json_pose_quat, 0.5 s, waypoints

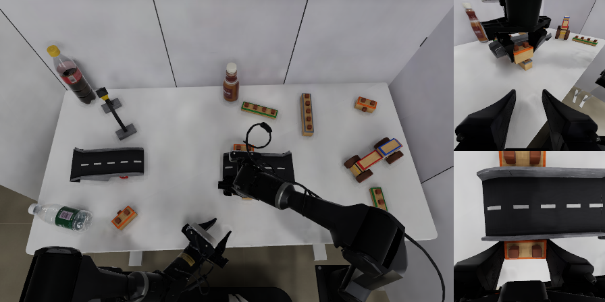R 258 -42 58, 23 -1 -97, -8 -100 -1, 63. L 143 28 53, 66 -58 -47, -66 -75 -1, 47. Camera 2 13 852, 43 -1 -90, -2 -100 0
{"right": {"position": [0.258, -0.042, 0.058], "rotation": [0.001, 0.992, -0.039, 0.118], "gripper": 0.063}, "left": {"position": [0.143, 0.028, 0.053], "rotation": [0.178, 0.801, -0.306, 0.483], "gripper": 0.047}}

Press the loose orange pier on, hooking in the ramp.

{"right": {"position": [0.257, -0.041, 0.051], "rotation": [-0.001, 0.991, -0.039, 0.130], "gripper": 0.051}, "left": {"rotation": [0.179, 0.800, -0.307, 0.484], "gripper": 0.048}}
